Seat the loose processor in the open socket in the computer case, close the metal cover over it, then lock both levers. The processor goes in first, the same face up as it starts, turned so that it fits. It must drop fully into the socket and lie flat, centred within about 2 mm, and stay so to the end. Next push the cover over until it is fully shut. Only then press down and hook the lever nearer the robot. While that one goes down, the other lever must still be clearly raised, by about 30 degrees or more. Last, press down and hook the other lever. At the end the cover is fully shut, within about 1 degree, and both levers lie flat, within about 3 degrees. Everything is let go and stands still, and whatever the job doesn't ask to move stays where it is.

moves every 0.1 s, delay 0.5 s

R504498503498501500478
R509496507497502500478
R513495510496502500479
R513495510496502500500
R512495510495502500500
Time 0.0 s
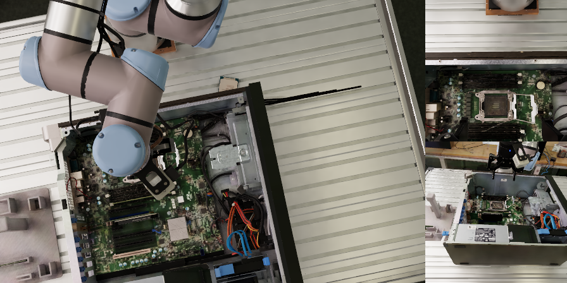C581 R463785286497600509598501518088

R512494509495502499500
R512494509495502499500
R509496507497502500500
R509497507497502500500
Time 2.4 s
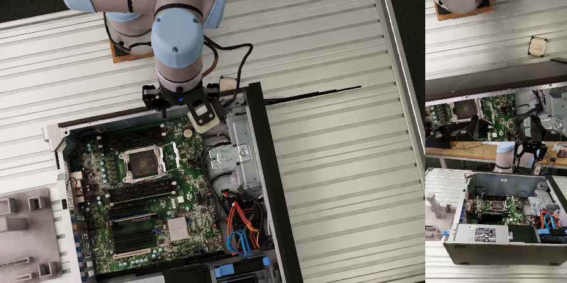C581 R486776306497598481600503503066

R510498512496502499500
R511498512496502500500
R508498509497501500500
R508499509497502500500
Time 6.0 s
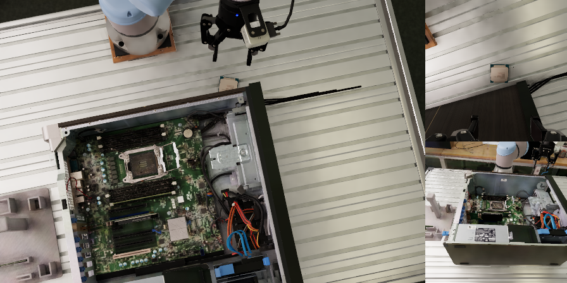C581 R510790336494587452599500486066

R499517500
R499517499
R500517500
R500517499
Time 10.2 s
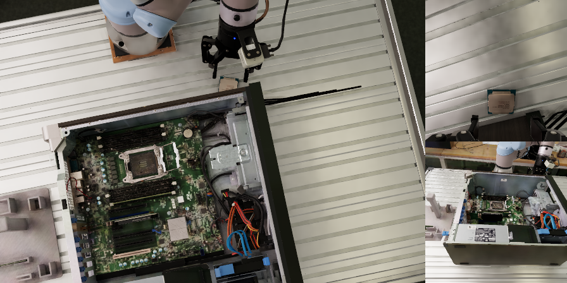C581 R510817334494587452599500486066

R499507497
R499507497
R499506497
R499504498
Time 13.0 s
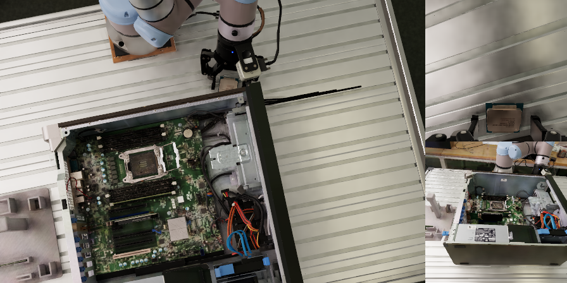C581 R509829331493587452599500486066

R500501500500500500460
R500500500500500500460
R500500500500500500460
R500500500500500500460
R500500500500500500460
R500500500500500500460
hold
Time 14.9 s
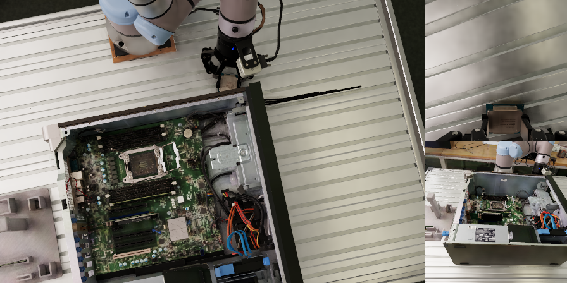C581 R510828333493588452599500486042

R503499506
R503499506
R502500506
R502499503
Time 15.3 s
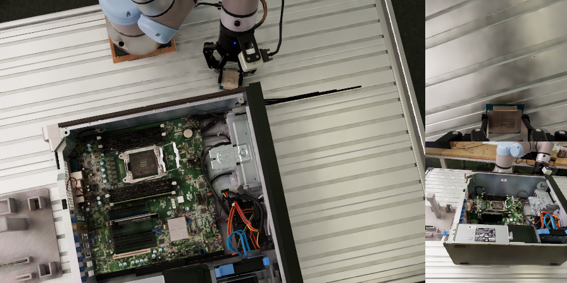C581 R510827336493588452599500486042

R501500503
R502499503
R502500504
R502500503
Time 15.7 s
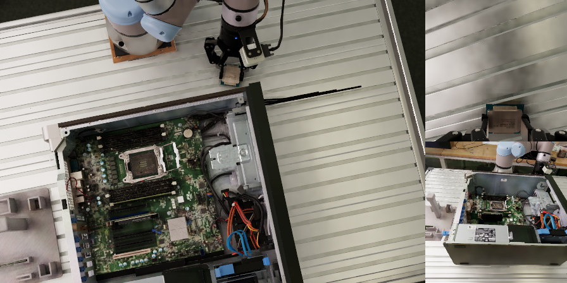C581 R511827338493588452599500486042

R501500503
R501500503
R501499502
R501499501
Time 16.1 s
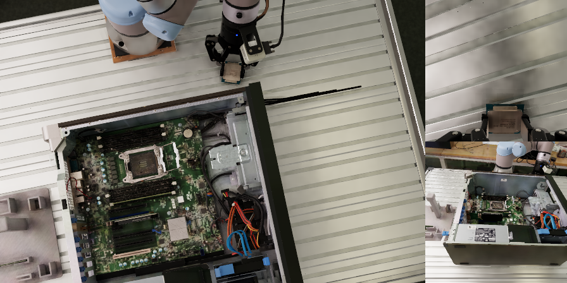C581 R512827340493588452599500486042

R501500501
R501501501
R502502501
R501502501
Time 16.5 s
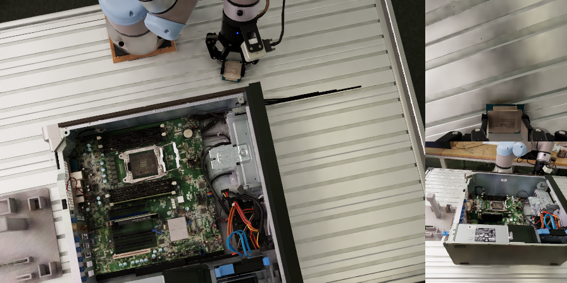C581 R512828341493588452599500486042

R501502501
R501502501
R500502502
R500502502
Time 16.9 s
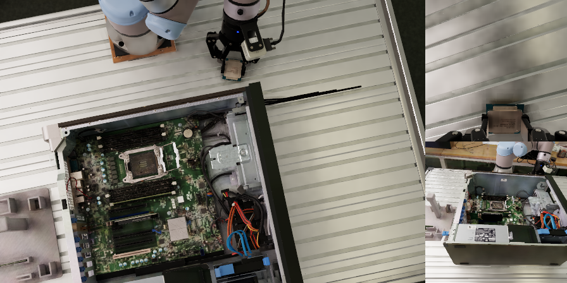C581 R512828342493588452599500486042

hold
hold
hold
hold
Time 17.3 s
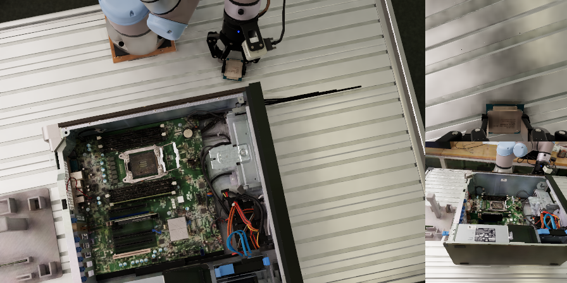C581 R513829342493588452599500486042

hold
R500500500500500500524
R500500500500500500524
R500500500500500500524
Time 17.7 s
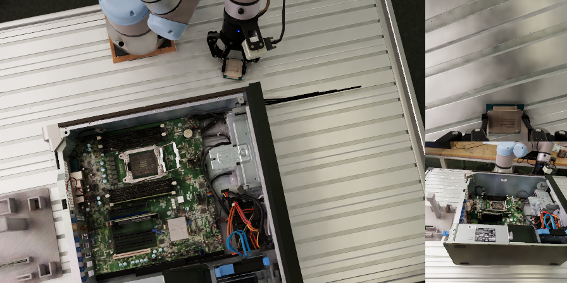C581 R513829343493588452599500486042

R500500500500500500517
hold
hold
hold
hold
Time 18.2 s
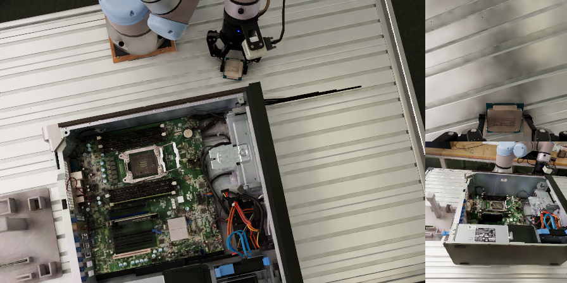C581 R512829343493587452599500486056

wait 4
R501495500502493502500
R501490500504485503500
R501490500506480504500
R500494500506480504500
R500497500506481505500
R500496500505480504500
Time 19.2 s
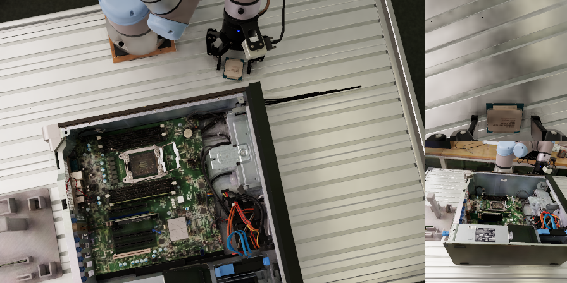C581 R512829343494588452599500487066

R500498500506480504500
R500500500506480504500
R501501500506480505500
R501501501505480504500
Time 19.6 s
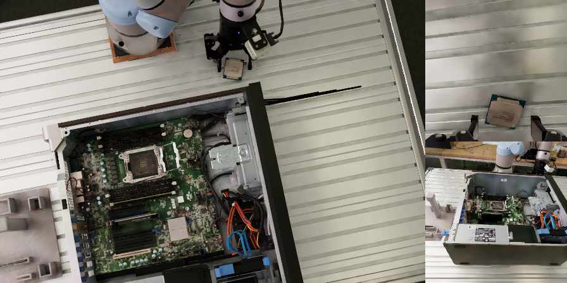C581 R513826343500590457599505510066

R501500501506480504500
R500500500506481504500
R500500500506480505500
R501500499505480504500
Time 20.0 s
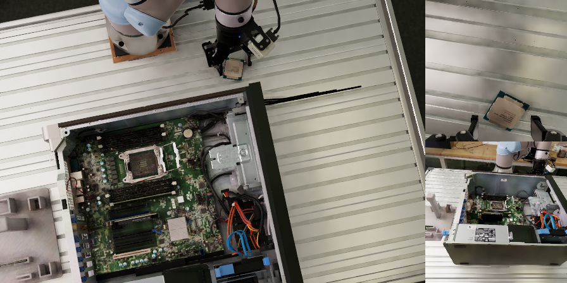C581 R513825343504594465593509536066

R501500499505480504500
R501501499506481504500
R501501500506480504500
R501502500506480504500
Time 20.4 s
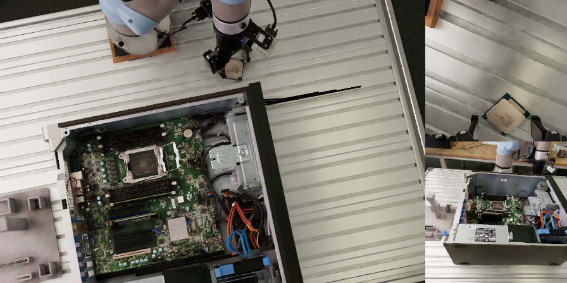C581 R513826343507596474580510559066

R500502500506480504500
R500502499506481504500
R500502500506481504500
R500503500505482504500
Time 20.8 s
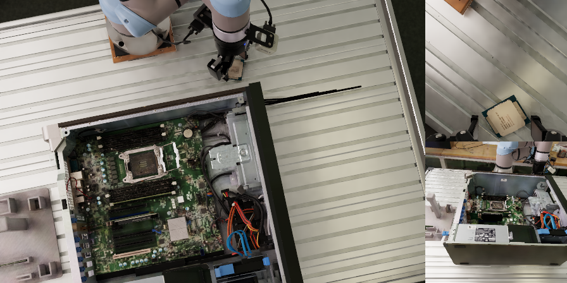C581 R513826343507598482562509578066

R501502500503487503500
R501502499503489502500
R500502499503489502500
R500503500504487503500
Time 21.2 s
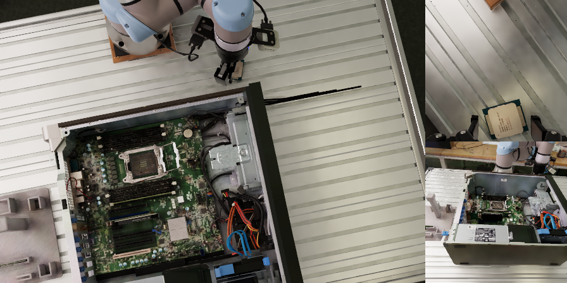C581 R513827343505599491543506590066

R500501500502492502500
R500501500501496501500
R500501499
R500503499
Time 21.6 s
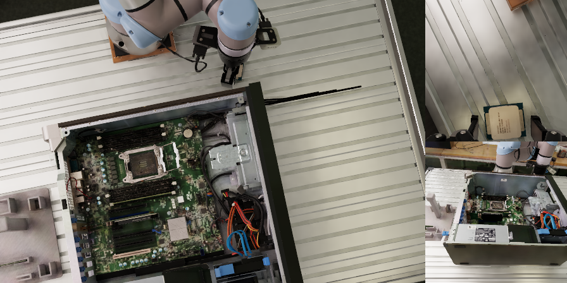C581 R513828343502600497523502597066

R500503500
R500503500
R500502500
R500502500
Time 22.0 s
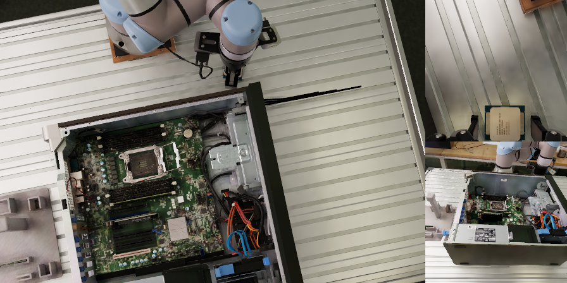C581 R513829343500600500514500599066

R500502500
R500502500
hold
hold
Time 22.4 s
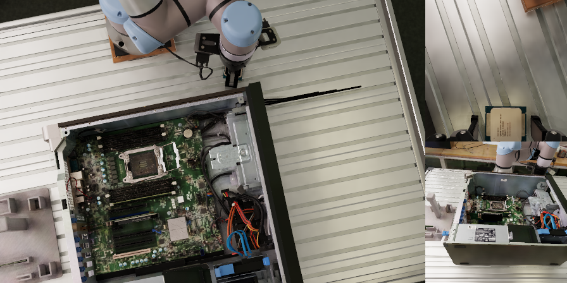C581 R513830343500600500514500599066

hold
hold
R500501500500500500460
R500501500500500500460
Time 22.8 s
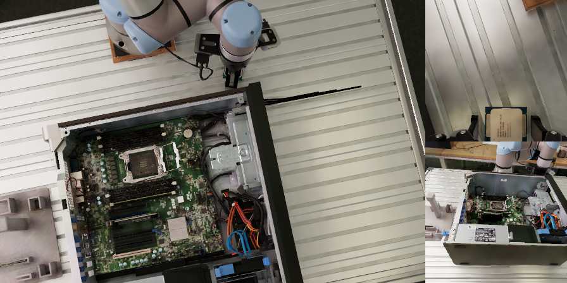C581 R513831343500600500514500599066

R500500500500500500460
R500498501500500500460
R501498500500500500460
R501499500500500500460
R500499500500500500460
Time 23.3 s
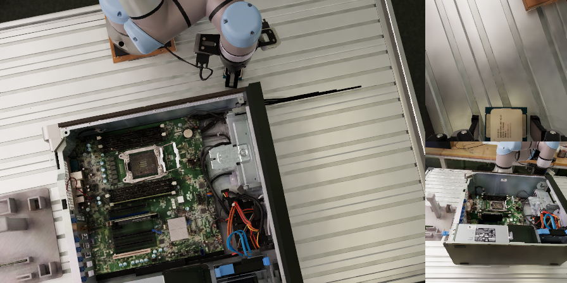C581 R513831343500600500514500599058

hold
hold
hold
hold
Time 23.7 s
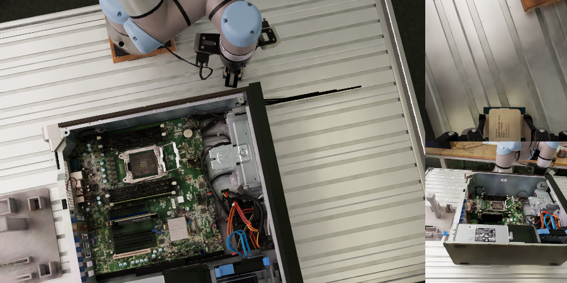C581 R513830343500600500514500599049

R500496499
R500492500
R501482499
R501475500
R501462499
R500454500
R500445499
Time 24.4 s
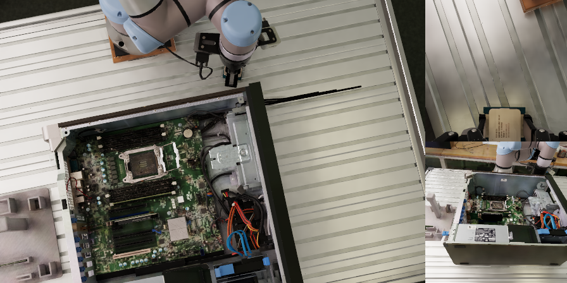C581 R513830343500600500514500599049

R500443500
R497442496
R494443493
R488449486
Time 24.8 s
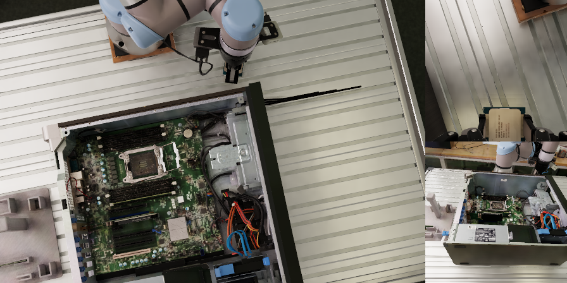C581 R513819343500600500514500599049

R485454483
R486466483
R489474486
R494488493
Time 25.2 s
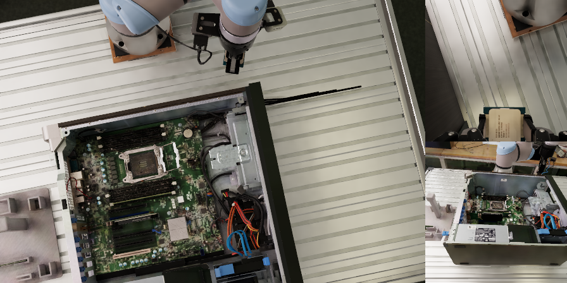C581 R512801343500600500514500599048

R497495497
hold
hold
hold
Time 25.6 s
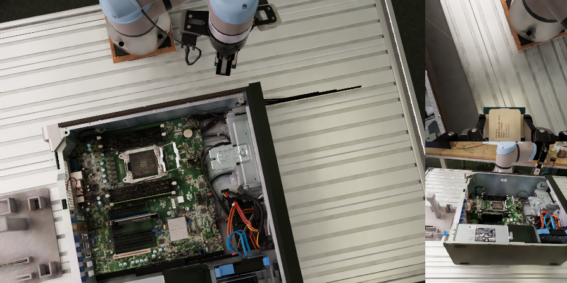C581 R507783337500600500514500599048

R499500495500503500490
R495499482500511500490
R488498463500522500490
R479497445500532500490
R467498433500539500490
R454499427500544500490
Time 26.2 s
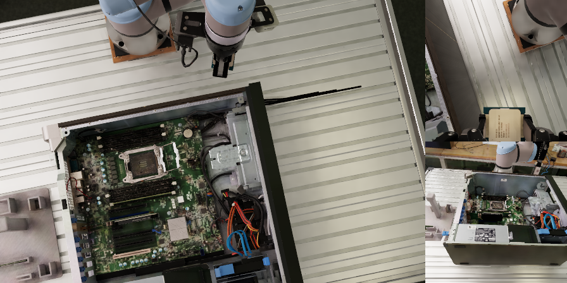C581 R506781336500600500514500599048

R442501427500547500490
R433502433500547500490
R429503443500544500490
R432502455500538500490
